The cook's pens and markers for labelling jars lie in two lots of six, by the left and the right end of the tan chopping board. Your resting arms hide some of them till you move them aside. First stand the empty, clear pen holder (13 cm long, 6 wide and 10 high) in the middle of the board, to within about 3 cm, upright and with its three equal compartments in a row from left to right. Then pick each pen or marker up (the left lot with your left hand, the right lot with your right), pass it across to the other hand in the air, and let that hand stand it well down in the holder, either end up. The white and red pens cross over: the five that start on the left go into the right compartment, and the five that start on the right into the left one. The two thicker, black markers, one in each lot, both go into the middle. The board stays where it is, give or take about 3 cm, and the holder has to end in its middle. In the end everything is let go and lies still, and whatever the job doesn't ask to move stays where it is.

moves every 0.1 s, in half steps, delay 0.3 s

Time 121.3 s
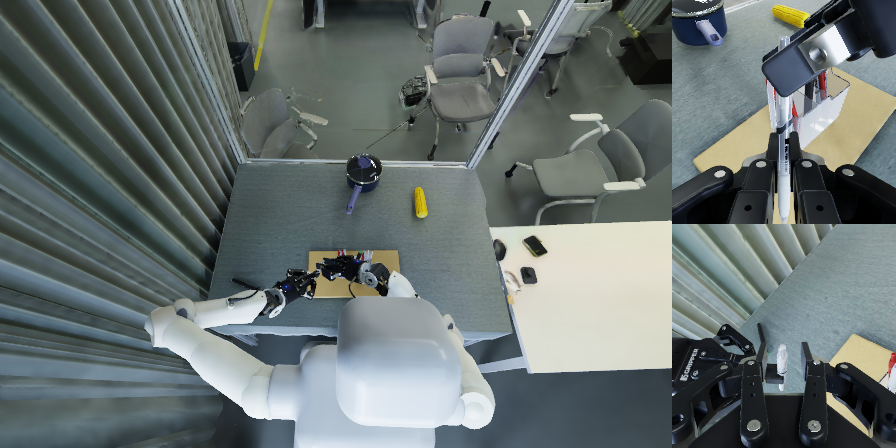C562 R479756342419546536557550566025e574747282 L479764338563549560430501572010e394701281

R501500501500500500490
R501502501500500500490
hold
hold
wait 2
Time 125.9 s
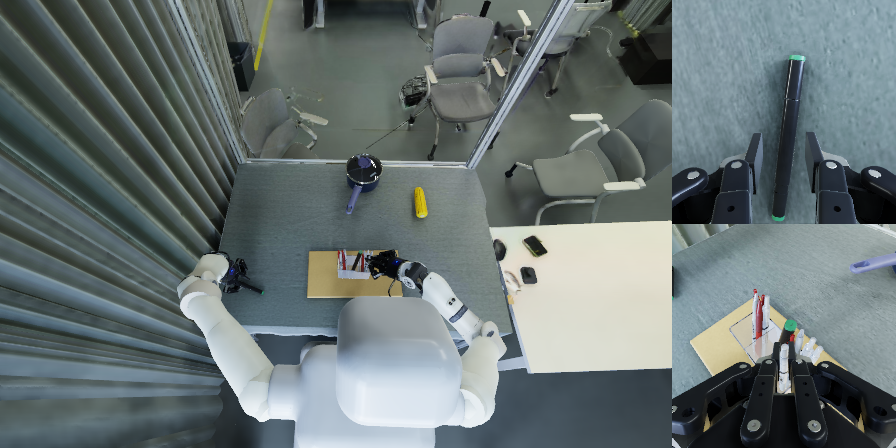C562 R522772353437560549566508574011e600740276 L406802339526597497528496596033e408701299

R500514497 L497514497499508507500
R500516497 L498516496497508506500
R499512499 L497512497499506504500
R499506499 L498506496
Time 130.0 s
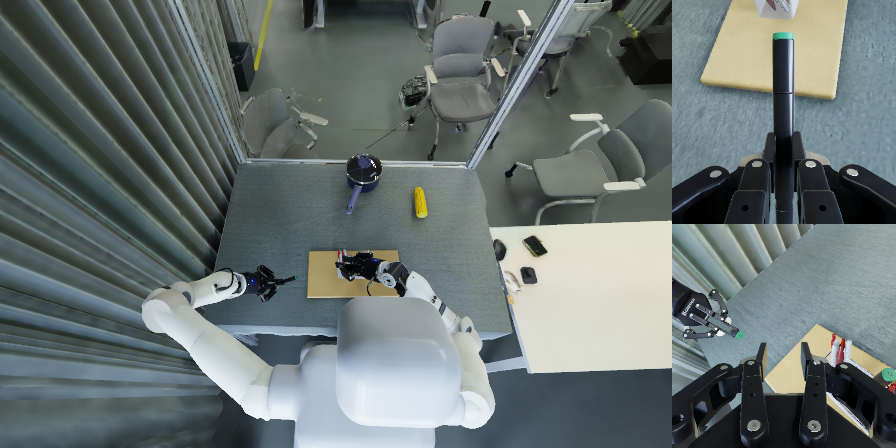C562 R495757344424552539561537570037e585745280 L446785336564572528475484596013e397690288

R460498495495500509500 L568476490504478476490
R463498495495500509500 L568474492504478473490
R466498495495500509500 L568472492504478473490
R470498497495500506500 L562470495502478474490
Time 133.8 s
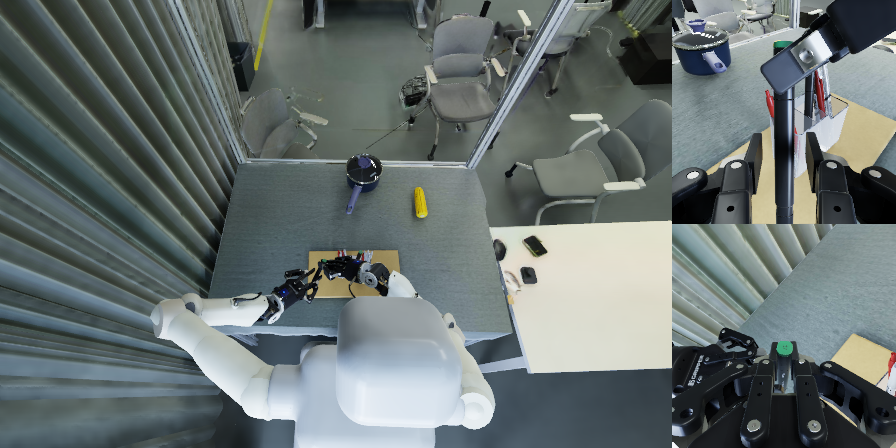C562 R480756342419546536557549566015e575746283 L479764338568533565431501572040e396700285

R554464527512500484490 L476488491
R553464528512500484490 L474488492
R555468530512500484490 L474488495
R555470530514500483490 L473488496
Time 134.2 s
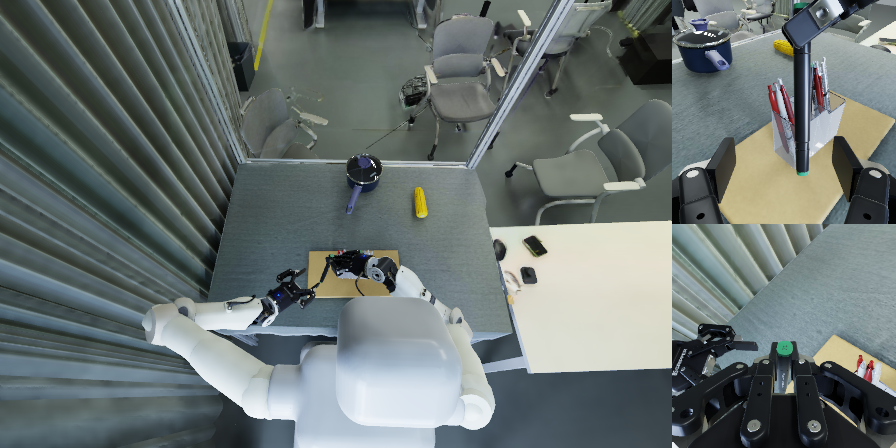C562 R488751346423552537561540569015e580742286 L475763335568533565431502572070e393698281

R557478527514498483490 L474488498
R559482528512498484490 L473488499
R556504528511500483490 L472490501
R549522524511500483490 L470490502
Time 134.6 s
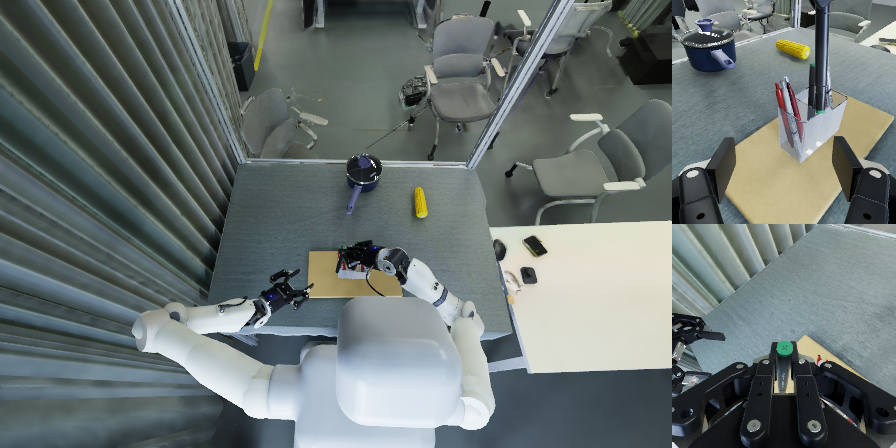C562 R499745351430558542564527572015e587736290 L470761334568533565431502572070e391695277

R530546512508500488490 L470490502
R513558504504500496490 L472490504
R503570497 L473490502
R503570497 L476490502
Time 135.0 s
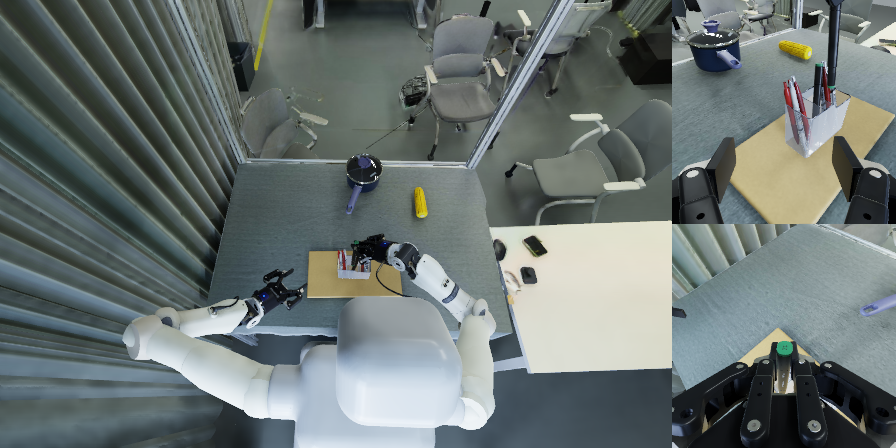C562 R509747356436561546566513574015e593733290 L465759333569533565431502572070e389692273

R501568496 L484494502
R500566494 L493498502
R500556494
R498550493e487520482
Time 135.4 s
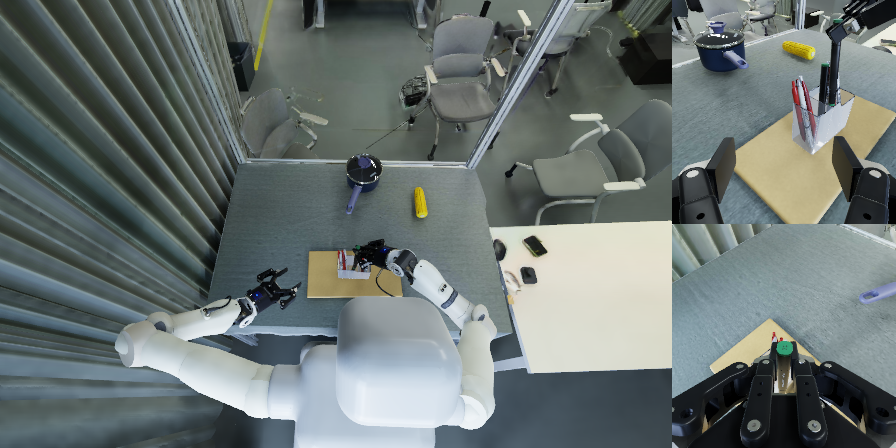C562 R510762356437562547566512574015e593737286 L460757334568533565431502572070e387690270

R498542496e487518485
R498536496
R500528497
R498526496
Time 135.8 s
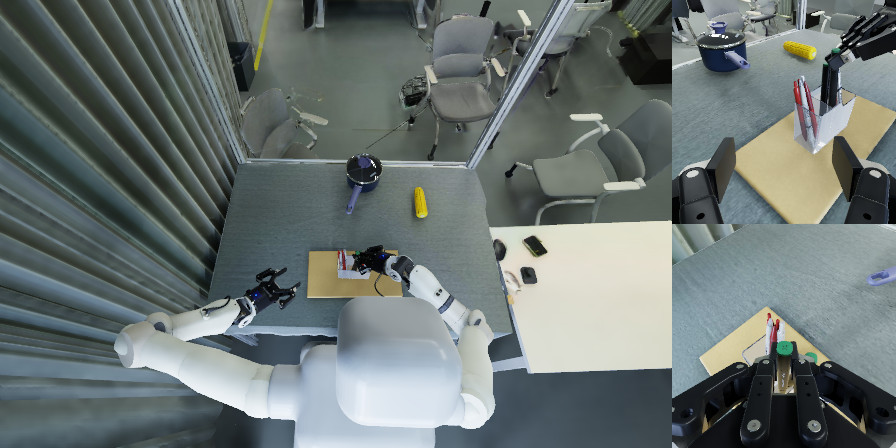C562 R510772355437562546566512574015e592740283 L459757334568533565431502572070e387690270

R498516496500500500514
R500506497500500500513
R499504499499500499511
hold
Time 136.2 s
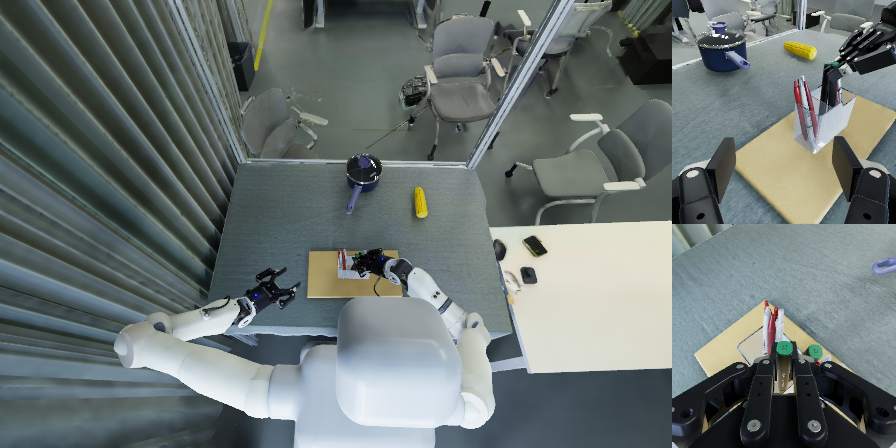C562 R510776355437562547566512574015e591741282 L459757334568533565431502572070e387690270

hold
hold
hold
R506484497
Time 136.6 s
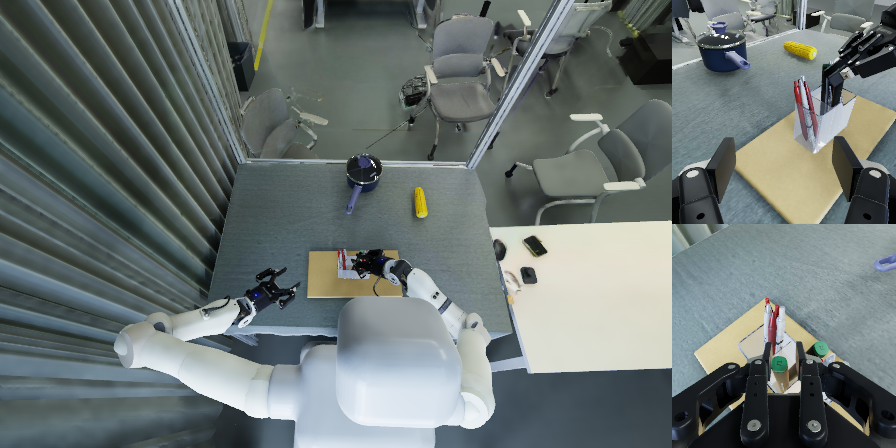C562 R510777355437562546566512574027e591741282 L459757334568533565431502572070e387690270

R508470494
R514456494
R517452491
R520450491
R521452490
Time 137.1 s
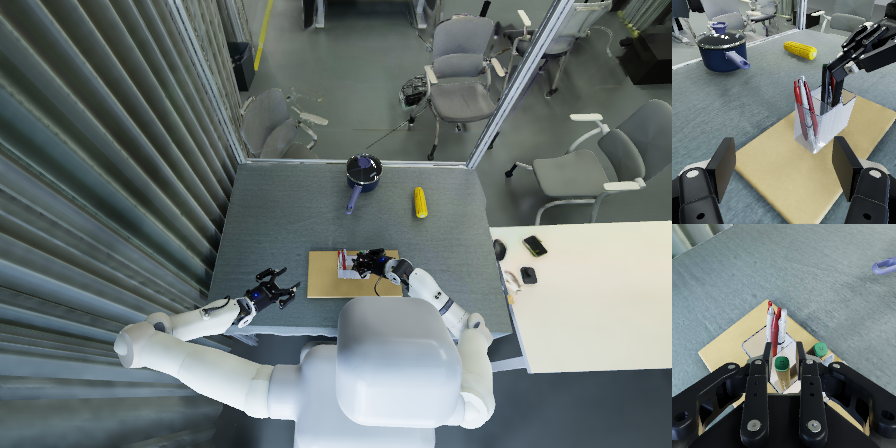C562 R511773354437563546566512574027e593741282 L459757334568533565431502572070e387690270

R527454489501500501540
R531458488501500501540
R536464485500500500530
R539470482500500500511
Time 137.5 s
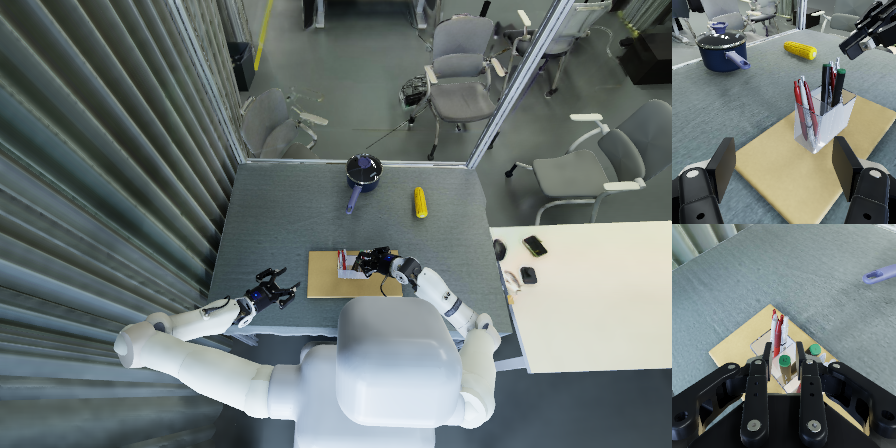C562 R516762351437562546566512574039e598738281 L459757334568533565431502572070e387690270

R525484491
R522490491
R525488485
R525490488
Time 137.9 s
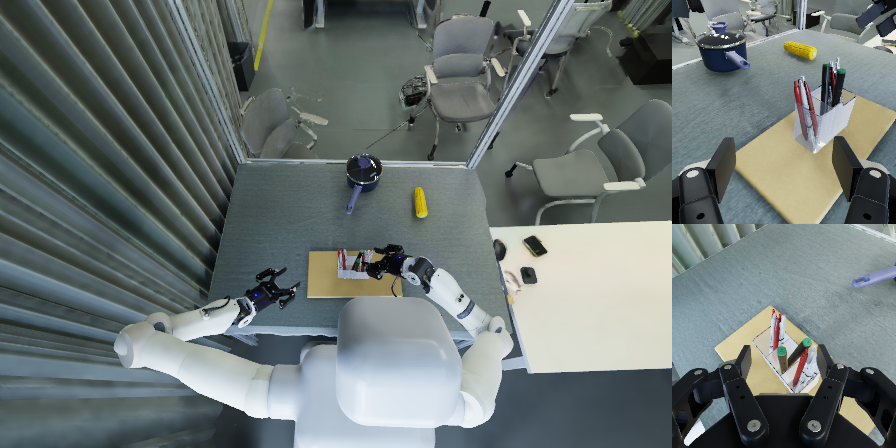C562 R522756349437562546566512574069e604735278 L459757334568533565431502572070e387690270

R520494491
R518496492
R517496491
R513498493
